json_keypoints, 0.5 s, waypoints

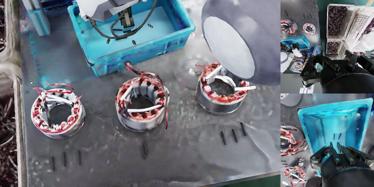R 588 -82 79, 2 -1 -100, 100 -1 2, 24. L 348 353 394, 47 0 -88, 2 100 1, 88. Camera -1 4 856, 44 -8 -89, -25 -97 -3
{"right": {"points": [586.0, -81.5, 199.4, 566.4, -82.2, 79.0, 610.0, -82.8, 79.8]}, "left": {"points": [292.3, 352.9, 500.0, 349.2, 407.4, 394.5, 347.3, 299.0, 393.2]}}

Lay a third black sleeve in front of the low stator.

{"right": {"points": [595.2, -68.2, 152.4, 573.5, -67.6, 32.4, 617.4, -68.1, 32.5]}}
